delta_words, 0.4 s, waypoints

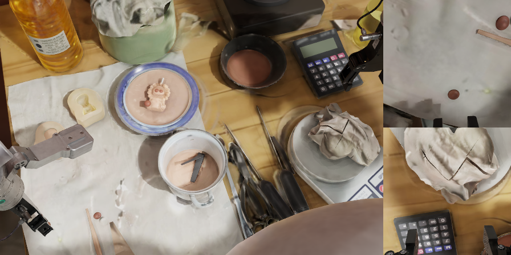R 293 612 387, 1 100 -6, -98 0 -21, 59. L -272 742 189, 0 100 0, 69 0 -72, 22. Camera 810, 0 90 43, 100 0 0

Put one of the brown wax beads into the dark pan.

R right 0 open 1 L right 1 down 56 near 2 tipaway 0 open 1
